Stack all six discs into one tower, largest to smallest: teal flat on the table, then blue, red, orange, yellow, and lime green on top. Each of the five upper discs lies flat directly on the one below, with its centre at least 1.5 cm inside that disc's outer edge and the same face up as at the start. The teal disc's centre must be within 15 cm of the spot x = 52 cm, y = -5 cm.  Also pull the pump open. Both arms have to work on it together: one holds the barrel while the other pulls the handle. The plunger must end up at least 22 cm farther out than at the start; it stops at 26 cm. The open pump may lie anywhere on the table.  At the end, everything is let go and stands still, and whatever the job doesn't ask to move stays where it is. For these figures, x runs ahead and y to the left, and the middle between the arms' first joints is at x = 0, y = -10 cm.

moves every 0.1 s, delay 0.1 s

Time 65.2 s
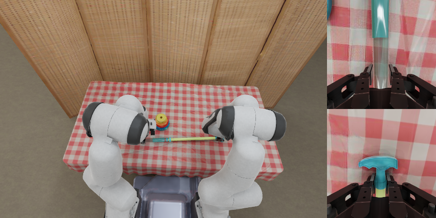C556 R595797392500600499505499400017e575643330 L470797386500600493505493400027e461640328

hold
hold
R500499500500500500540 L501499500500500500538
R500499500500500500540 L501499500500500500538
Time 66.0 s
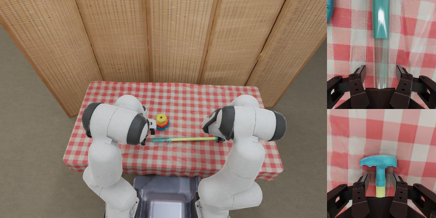C556 R595796392500600499505499400052e575641327 L470795386500600493505493400064e458638324

R499463499500500500512 L500464498
R500460497 L499461498
R500454498 L498454498
R500448499 L499448497
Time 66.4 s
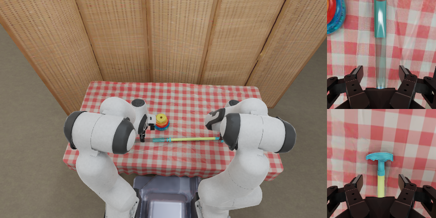C556 R595779392500600500505500400064e575636313 L470779386501600492505492400065e449634312

R500454498 L499455498
R501466498 L499467498
R501487499 L501489499
R500497500 L501498499
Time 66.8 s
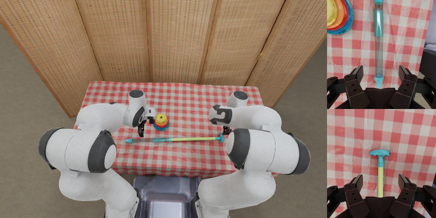C556 R595765392500600500505500400064e575632300 L470764386500600492505492400065e439632300

R500502499 L499502499
hold
hold
hold
hold
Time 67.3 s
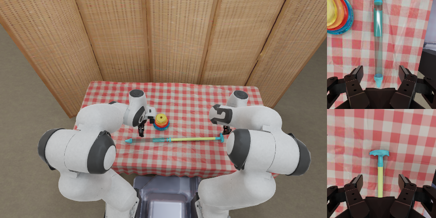C556 R595765392500600499505499400064e575632300 L470764386500600492505492400065e439632300

hold
hold
hold
hold
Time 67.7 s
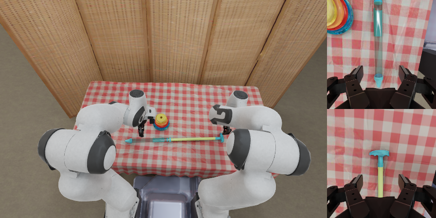C556 R595765392500600499505499400064e575632300 L470764386500600492505492400065e439632300

hold
hold
hold
hold
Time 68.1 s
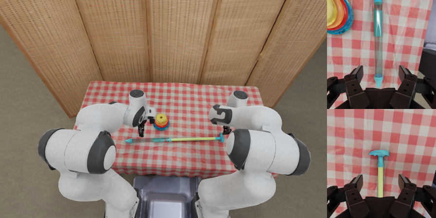C556 R595765392500600499505499400064e575632300 L470764386500600492505492400065e439632300

hold
hold
hold
hold
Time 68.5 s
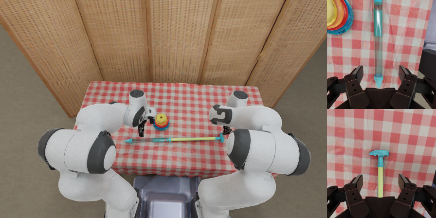C556 R595765392500600499505499400064e575632300 L470764386500600492505492400065e439632300

done
